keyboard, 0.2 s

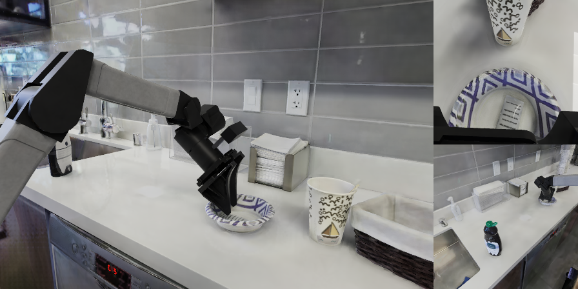R 33 271 578, 69 67 -25, -33 -1 -94, 44. Camera 304, 1 22 98, 100 -2 0

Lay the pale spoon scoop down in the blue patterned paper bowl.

-
